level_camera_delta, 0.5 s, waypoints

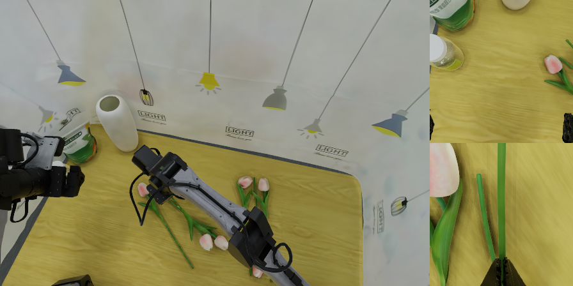R -133 836 300, -13 98 15, 75 0 66, 4. L -355 625 257, 3 89 46, 100 -1 -6, 94. Camera 895, 2 87 50, 100 -2 0

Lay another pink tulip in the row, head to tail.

R495471499504499505496 L500500500500500500500
